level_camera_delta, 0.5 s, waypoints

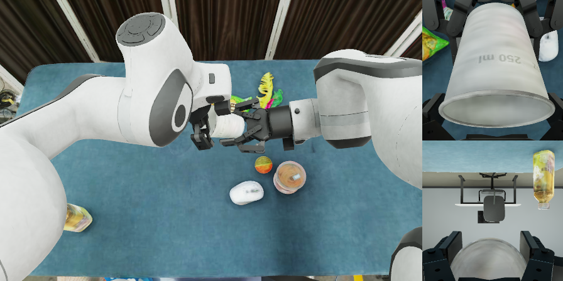R 25 631 274, -97 25 -3, 3 0 -100, 52. L -15 606 273, 25 97 0, 4 -1 -100, 85. Camera 864, -1 93 36, 100 2 0

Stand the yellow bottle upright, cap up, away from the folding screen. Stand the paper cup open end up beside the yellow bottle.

R500500500500500500499 L503500501500500499501
